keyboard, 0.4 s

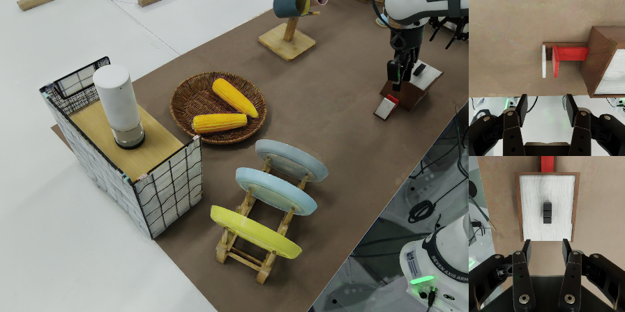R 645 541 817, 2 100 1, -71 0 70, 45. L 510 590 682, 30 92 -25, 69 -3 72, 55. Camera 732, 6 82 57, 100 -7 0

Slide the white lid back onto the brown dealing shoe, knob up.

R> x1 L> a1 r4 s1 x1
